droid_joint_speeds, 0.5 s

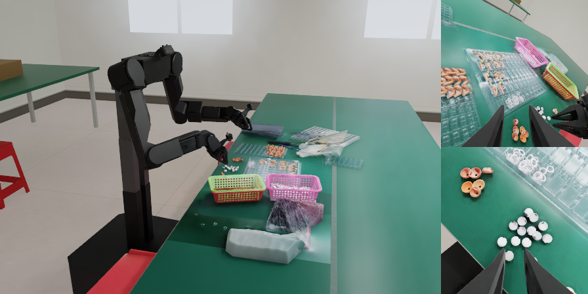R joints -22 11 63 -94 -22 -14 61, 353 76 40, 38 41 -83, 75 -66 2, 22. L joints -5 -30 13 88 72 -34 -44, 404 313 150, 74 -62 -25, -42 -72 55, 29. Camera 989 -1731 815, -32 88 -34, 94 34 0

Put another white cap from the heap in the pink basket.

[0.00, 0.00, 0.00, 0.00, 0.00, 0.00, 0.00, 0.76, 0.00, 0.00, 0.00, 0.00, 0.00, 0.00, 0.00, 0.70]
